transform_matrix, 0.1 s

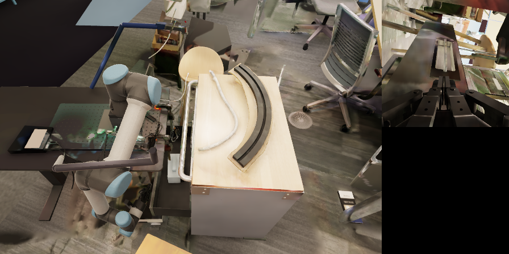R 89 -206 235, 33 94 6, -18 0 98, 1. Camera 378 -837 1631, -3 62 -78, 100 5 0
matrix: -0.927 -0.177 0.330 0.089 0.335 0.000 0.942 -0.206 -0.166 0.984 0.059 0.235; gripper: 0.001

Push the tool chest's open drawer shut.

matrix: -0.926 -0.178 0.334 0.090 0.339 0.001 0.941 -0.204 -0.168 0.984 0.060 0.233; gripper: 0.000
